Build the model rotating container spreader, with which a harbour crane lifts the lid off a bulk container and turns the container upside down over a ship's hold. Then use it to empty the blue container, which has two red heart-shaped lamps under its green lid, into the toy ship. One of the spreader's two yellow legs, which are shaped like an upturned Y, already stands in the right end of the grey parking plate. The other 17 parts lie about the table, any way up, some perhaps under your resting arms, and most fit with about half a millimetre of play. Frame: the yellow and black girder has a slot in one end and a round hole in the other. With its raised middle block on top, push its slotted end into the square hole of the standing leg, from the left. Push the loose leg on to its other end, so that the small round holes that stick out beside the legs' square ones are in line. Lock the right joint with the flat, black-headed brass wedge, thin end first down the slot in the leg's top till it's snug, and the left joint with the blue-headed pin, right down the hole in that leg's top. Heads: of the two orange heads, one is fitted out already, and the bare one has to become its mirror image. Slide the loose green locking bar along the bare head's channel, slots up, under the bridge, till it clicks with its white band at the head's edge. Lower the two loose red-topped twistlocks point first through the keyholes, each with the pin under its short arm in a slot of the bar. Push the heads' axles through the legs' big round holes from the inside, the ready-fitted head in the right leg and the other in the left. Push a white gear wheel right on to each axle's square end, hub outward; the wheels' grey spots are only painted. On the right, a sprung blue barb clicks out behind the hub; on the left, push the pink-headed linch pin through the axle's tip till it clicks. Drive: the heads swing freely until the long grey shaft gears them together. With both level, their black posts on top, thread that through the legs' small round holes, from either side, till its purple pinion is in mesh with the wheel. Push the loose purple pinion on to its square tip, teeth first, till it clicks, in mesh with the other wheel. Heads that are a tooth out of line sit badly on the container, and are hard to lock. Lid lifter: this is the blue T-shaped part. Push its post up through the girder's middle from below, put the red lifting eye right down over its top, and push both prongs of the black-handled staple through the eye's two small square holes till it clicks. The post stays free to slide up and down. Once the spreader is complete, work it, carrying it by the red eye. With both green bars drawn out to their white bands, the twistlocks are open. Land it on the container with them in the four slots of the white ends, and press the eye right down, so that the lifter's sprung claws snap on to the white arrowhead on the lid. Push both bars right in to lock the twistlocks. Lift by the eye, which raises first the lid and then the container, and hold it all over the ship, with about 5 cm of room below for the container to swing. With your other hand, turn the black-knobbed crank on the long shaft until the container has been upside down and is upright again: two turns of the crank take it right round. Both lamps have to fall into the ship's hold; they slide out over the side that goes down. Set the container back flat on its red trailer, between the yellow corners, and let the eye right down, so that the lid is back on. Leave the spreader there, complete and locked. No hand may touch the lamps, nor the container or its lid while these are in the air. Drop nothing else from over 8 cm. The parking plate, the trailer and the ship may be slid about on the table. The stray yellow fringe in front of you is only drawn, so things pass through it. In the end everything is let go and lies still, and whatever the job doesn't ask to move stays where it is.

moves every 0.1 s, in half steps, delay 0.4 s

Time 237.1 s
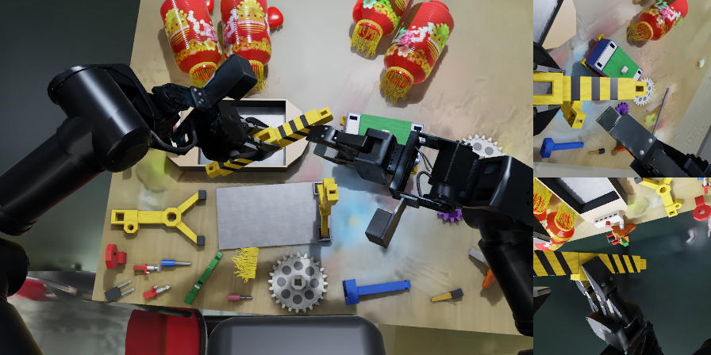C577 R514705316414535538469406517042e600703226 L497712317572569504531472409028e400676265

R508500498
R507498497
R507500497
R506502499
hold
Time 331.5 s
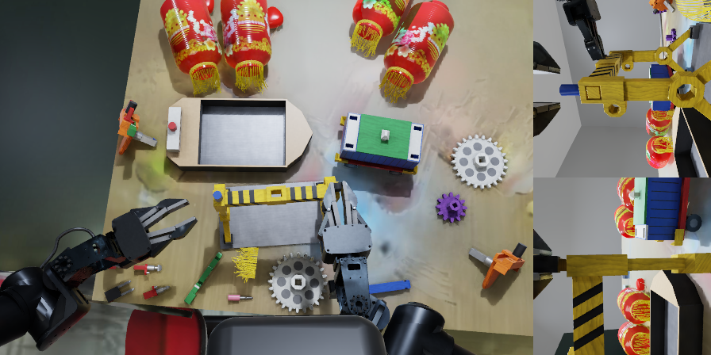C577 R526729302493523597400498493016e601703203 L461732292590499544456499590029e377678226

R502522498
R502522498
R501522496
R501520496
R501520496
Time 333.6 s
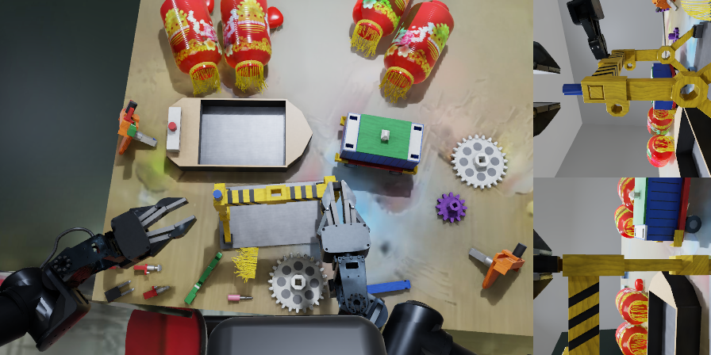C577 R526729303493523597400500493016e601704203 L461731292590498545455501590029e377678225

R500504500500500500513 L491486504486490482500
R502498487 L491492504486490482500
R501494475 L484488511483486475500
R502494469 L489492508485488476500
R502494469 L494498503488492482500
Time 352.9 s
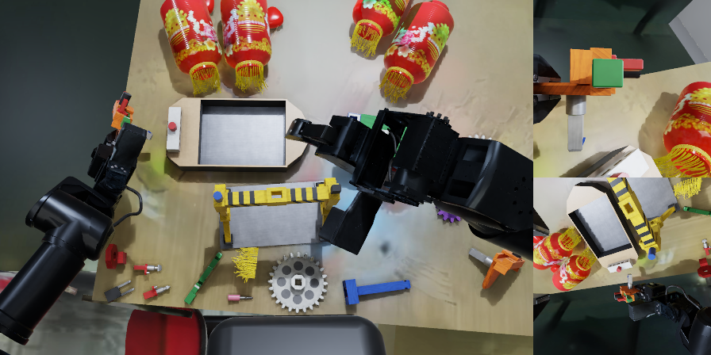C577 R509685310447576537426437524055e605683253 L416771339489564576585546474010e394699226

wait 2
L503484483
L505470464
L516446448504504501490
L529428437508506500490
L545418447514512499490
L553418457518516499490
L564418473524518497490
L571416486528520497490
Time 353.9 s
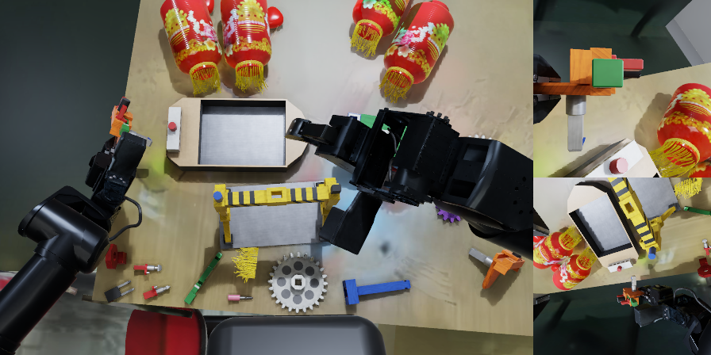C577 R508685310447576537426437524055e605683253 L418762332490562578585547475010e389696221

L576418493530520496490
L577420495530522498490e500500488
L579420497530522498490
L579420499530522496490
L579418499532522496490
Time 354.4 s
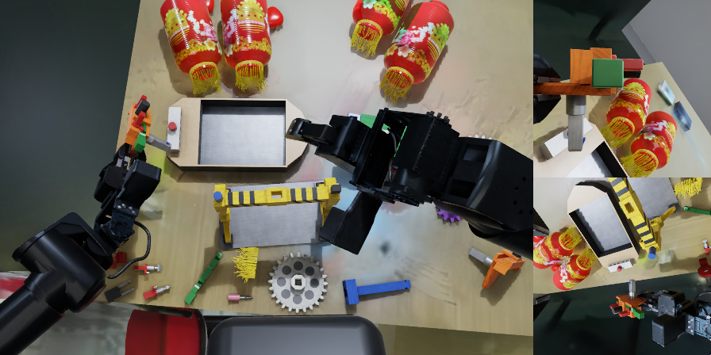C577 R508685310447576537426437524055e605683253 L431742325501546589582550473010e382689213

L579416499532522496490
L579418499530522496490
L582416500530522496490
L586426502530520496490
L592436503528518497490
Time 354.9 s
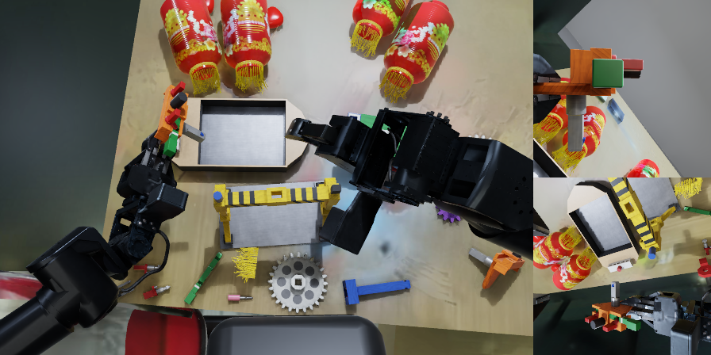C577 R508685310447576537426437524055e605683253 L452719325521516596577557473010e383690213

L588468501518514497490
L582488500512510498490
L571498500508508498490
L565508502506504499490
L559516501e549538511
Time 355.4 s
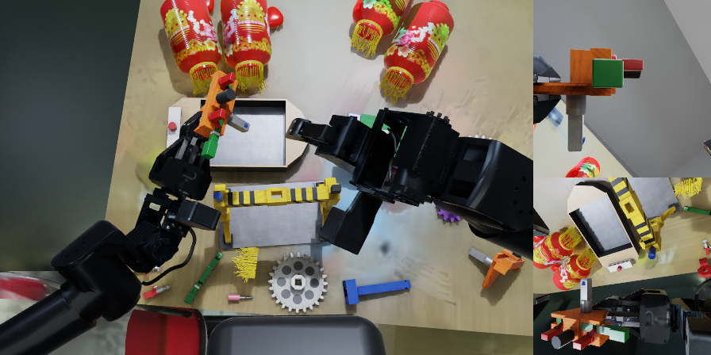C577 R508685310447576537426437524055e605683253 L471701325537493593574562475010e387694218

L555520500
L543516500500502500490
L533512500
L527510501
L524510499
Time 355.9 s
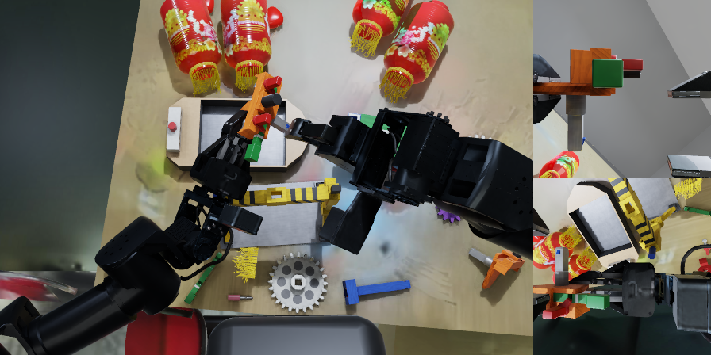C577 R508685310447576537426437524055e605683253 L489702325541486590574563477010e399704223

L518508501
L514506499
L512504500
L514504499
L515504501
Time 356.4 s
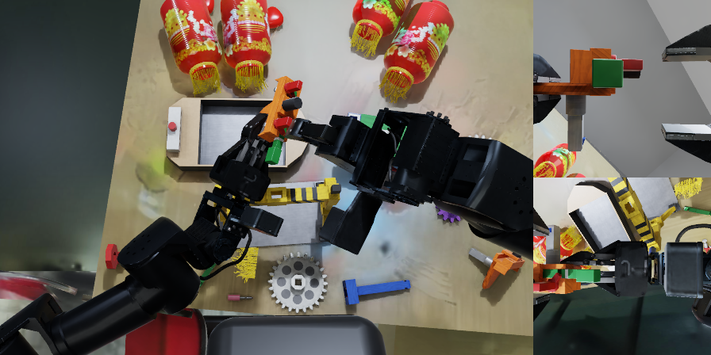C577 R508685310447576537426437524055e605683253 L496705325542486590573564476010e404707224

L513506502
L508504500
L506500499
L504498499
hold
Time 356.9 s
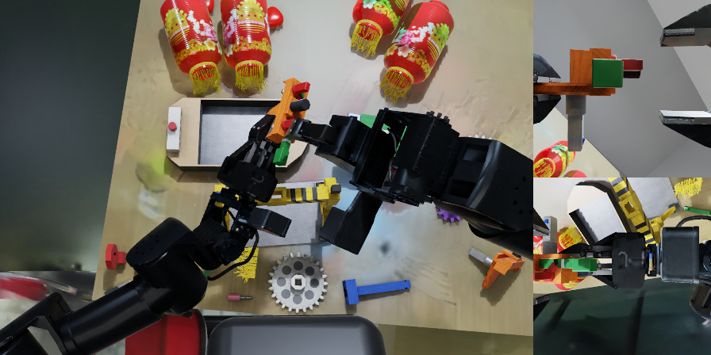C577 R508685310447576537426437524055e605683254 L498706325542486590573564476010e407709225

hold
hold
hold
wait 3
R495510505
R489516508
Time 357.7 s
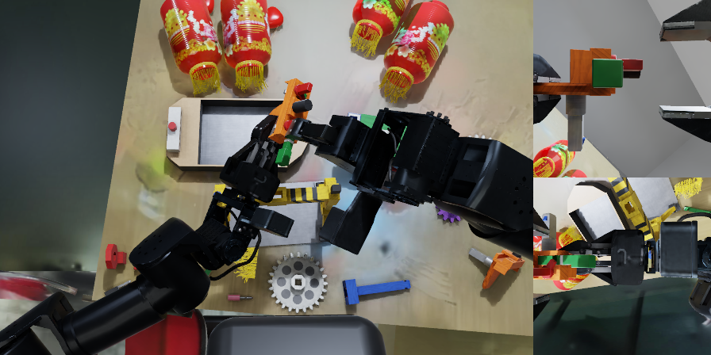C577 R508685310447576537426437524055e604683254 L499706325542486590573564476010e407709225

R489516506
R489516506
R489516508500502502500
R489518508
R493514503
R494514503
R493514503
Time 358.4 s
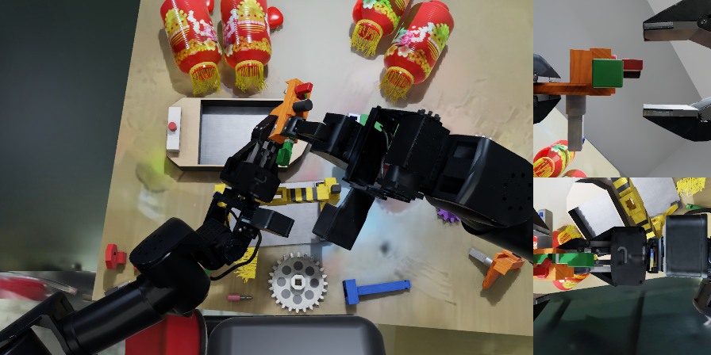C577 R506687312447576538426437523055e603684254 L500706325542486590573564476010e408709225

R493514503
R493514503
R493512503
R494512501
R494510501
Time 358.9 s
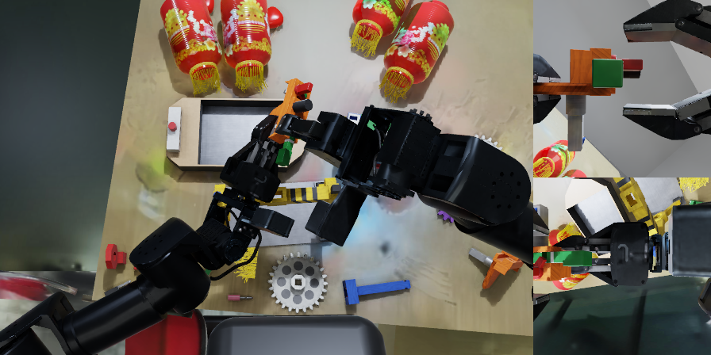C577 R505690314447575539427436524055e602685254 L500706325542486590573564476010e408709225

R494510501
R494510501
R496508501
R496508501
R496508501
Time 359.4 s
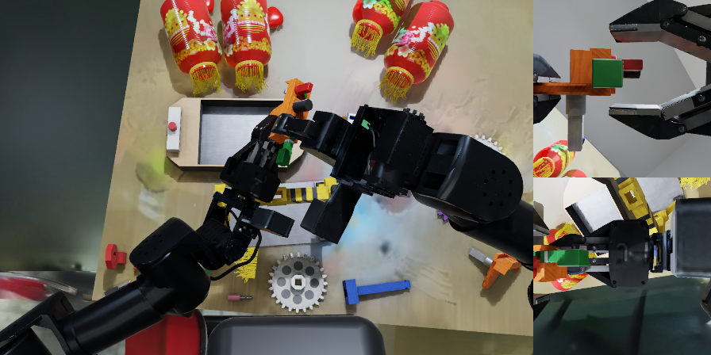C577 R503692315447575538427436524055e601686255 L500706325542486590573564476010e408709225

R496510501
R496508501
R496508501
R496508501
R496508501
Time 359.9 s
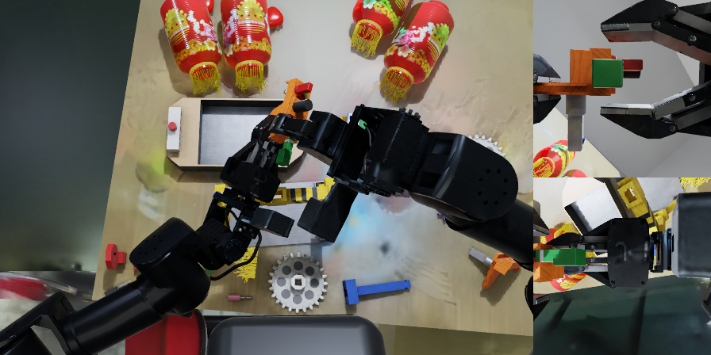C577 R503693315447575538427436524055e600686255 L500706325542486590573564476010e408709225

R494508501
R494510501
R496508501
R500504500500500500460
R500504500500500500460
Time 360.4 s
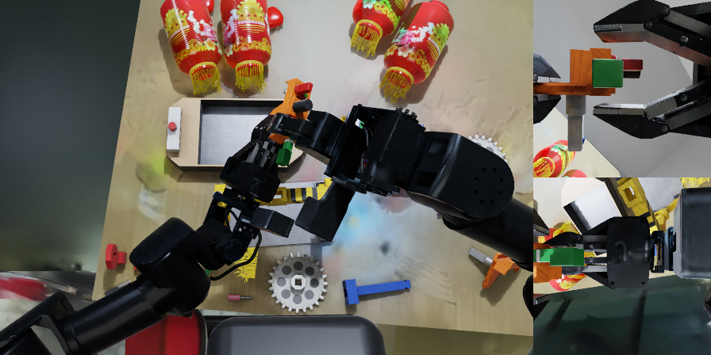C577 R502694316447575538427436524055e599687255 L500706325542486590573564476010e408709225

R500504500500500500460
R500502498500500500465
R500502498498500500465
R500502500498500500465
R500502498
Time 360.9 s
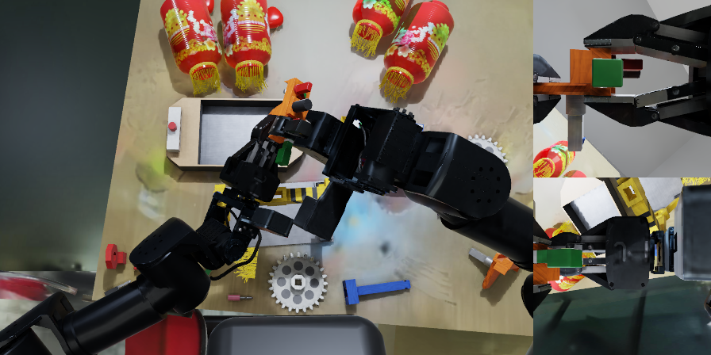C577 R501695316447575538427436524036e599687255 L499706325542485590573564476010e408709225

R498502498
hold
hold
L500500500500500500516
L500500500500500500516
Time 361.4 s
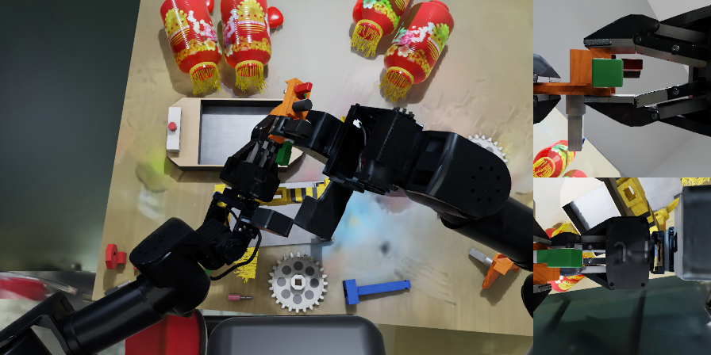C577 R502695316447576538427436524036e599687255 L499706325542486590573564476010e408709225

L500500500500500498513
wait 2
L496504503
L496504503
L495504495
L492504489
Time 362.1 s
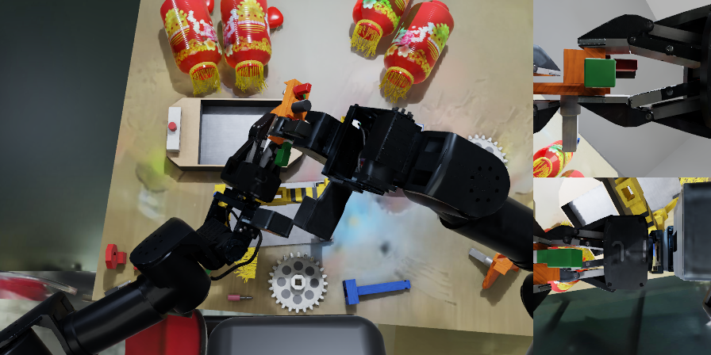C577 R501695316447576538427436524036e599687255 L500706325542485589574563476024e408709225

L491506485
L491508485
L485508476
L484508469
L484510469
L490508482
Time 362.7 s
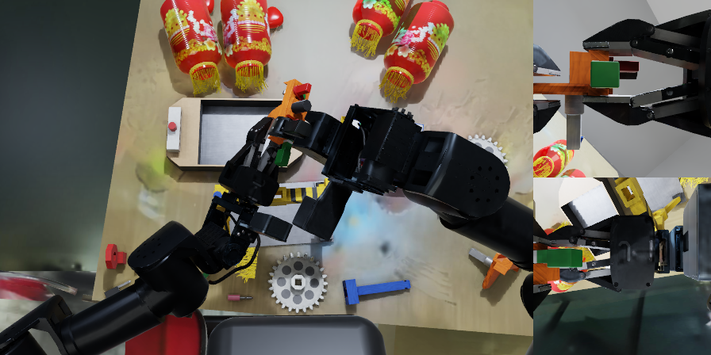C577 R501695316447576538427436524036e599687255 L499706324542485590574563476024e407709224

L493508485
L493504483
L493506483
L493506487
L493506487
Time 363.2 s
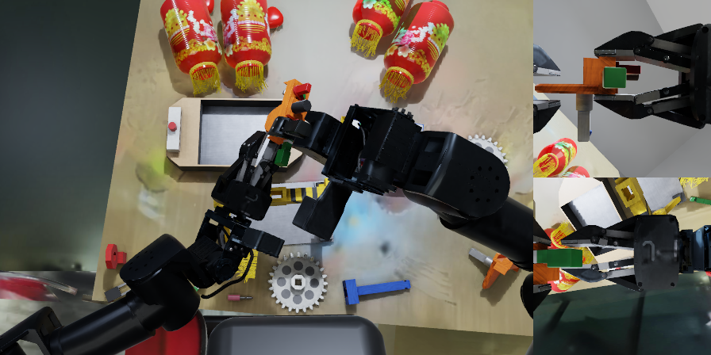C577 R501695316447576538427436524036e599687255 L496707318542485590574563476024e403707220

L493504487
L493504487
L494504489
L497506493
L497504496
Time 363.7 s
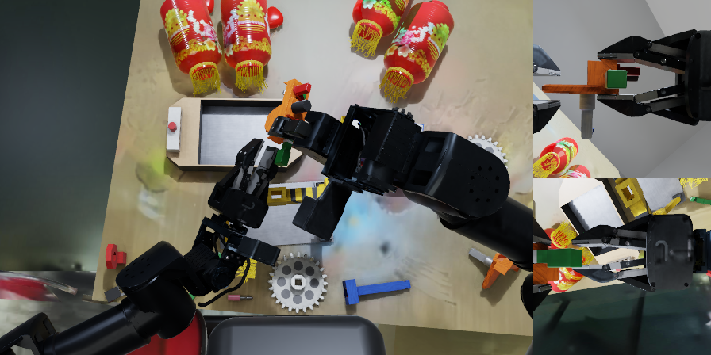C577 R501695316447576538427436524036e599687255 L494708315542485590574563476024e401706218

hold
hold
hold
L489506494493498505500
L478506490487498509500
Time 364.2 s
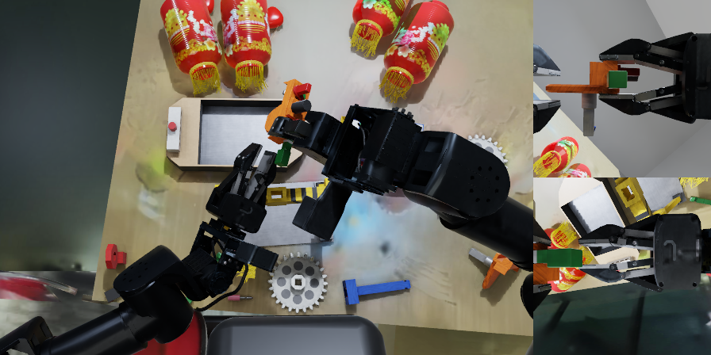C577 R501695316447576538427436524036e599687255 L494708313542485590574563476024e399705217

L482502493491500504500
L482502493491500504500
L478508490485500505500
L471506489485500505500
L471504489485500507500
L480504494489500506500
R502498491498496498490 L480502492491502504500
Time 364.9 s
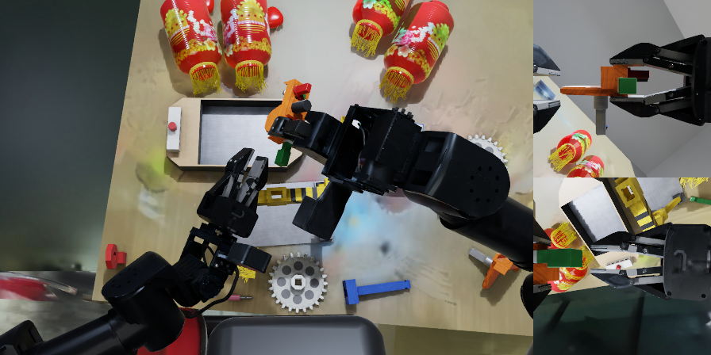C577 R501695316447576538427436524036e599687255 L490709311542493591572564472024e396703215

R505496483493494497490 L476506490486502503500
R506492478493492497490 L469506490485500505500
R504488479493492497490 L471504489485500505500
R503492485495496497490 L480502492489502504500
R503492483495494497490 L480502492491502504500
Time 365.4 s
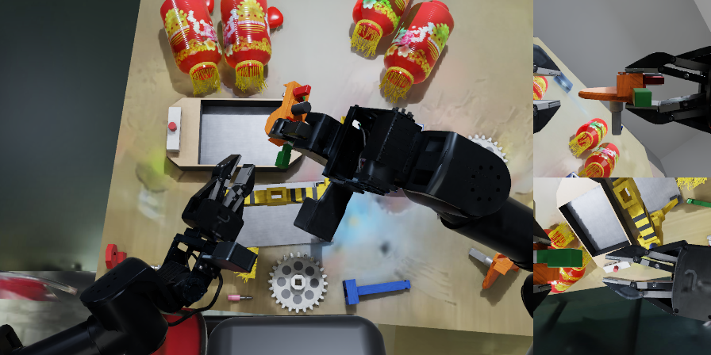C577 R501695315446577535426437525036e599687255 L484711308543508590568562462024e390698213

R503492475491492498490 L476506490487502505500
R505490473491492496490 L471506489485502505500
R505490473491490496490 L472504491487502505500
R504490477493492497490 L476504492489502504500
R504494479493492497490 L476504492489502504500
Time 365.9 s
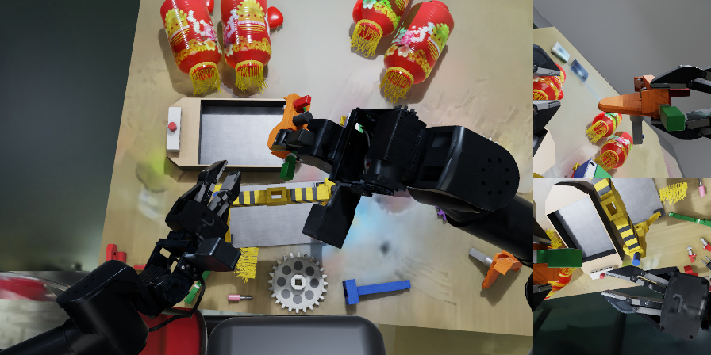C577 R502694309447580527423441525036e600685256 L479712306544520588566559454024e385692212

R503496473491492496490 L476504490488502502500
R504496471489492496490 L476504490488502502500
R502494469489492496490e512476508 L476504490488502502500
R503494471491492496490e514472509 L476504490488502502500
R504496481495492497490 L482502493491502504500
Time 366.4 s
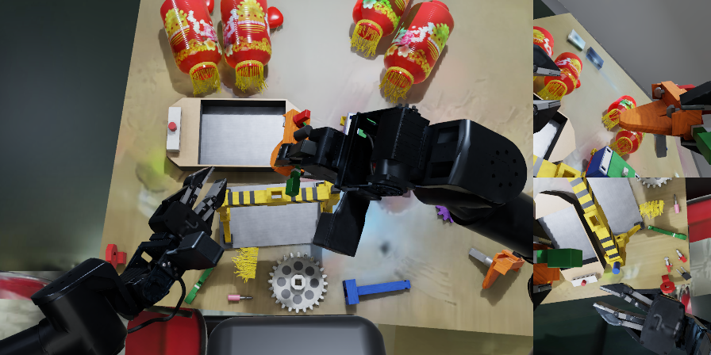C577 R504693302447584516420445524036e600684257 L473713303545531584563555446024e379685211

R502502479493494497490 L482502493493502503500
R503506475491494496490 L480502492490504502500
R502506469489492494490e509480506 L476504492488504502500
R500506467489492496490e510476508 L474504493488504502500
R503504471491492496490 L474506493488504502500
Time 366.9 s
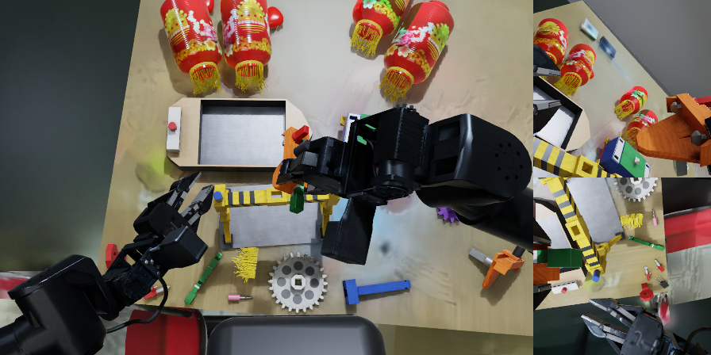C577 R504692296449586505417449523036e602680258 L468714301546540579561550439024e375676210

R501504475491492496490 L476508492490502502500
R499508476491494496490 L480508492490502502500
R497512474491494496490e505484505 L480508490488504502500
R496516470491494496490e507480505 L478506492490504502500e496482480
R501516475493494495490 L478508490490504502500e503512461
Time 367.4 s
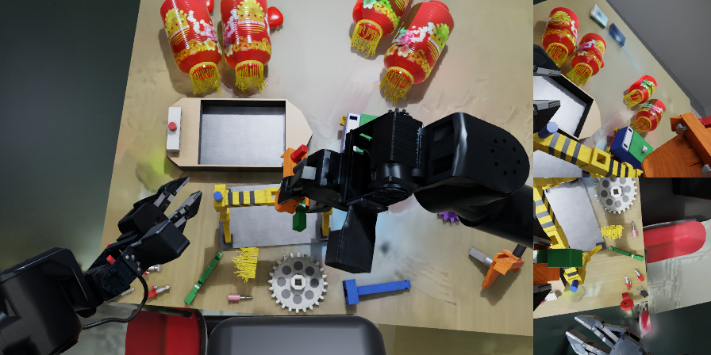C577 R505693288452587494414454523036e604677259 L463715298548548573559544432024e370664212

R499514474491494496490 L476508490488502502500
R499516472491494496490 L476504492490502500500
R497512476493494497490 L483502495494502499500
R498516478493496497490e503486506 L481504496492500502500
R496520478493496497490e503486506 L480504494490502502500
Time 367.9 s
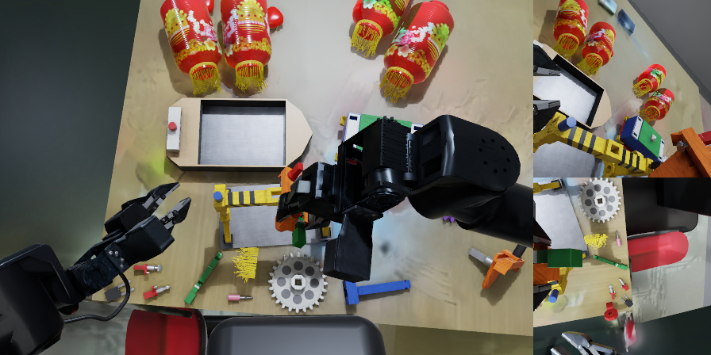C577 R504697282455588485412459522036e604675259 L458716296550555566556538426024e369659209

R498524480495496495490 L480502494492502500500
R496522478493496495490 L478504494492502500500
R493524477493496495490 L478504494492502500500
R495524476493496495490 L479504496492502502500
R495524476493496497490e499496504 L478504494490502502500
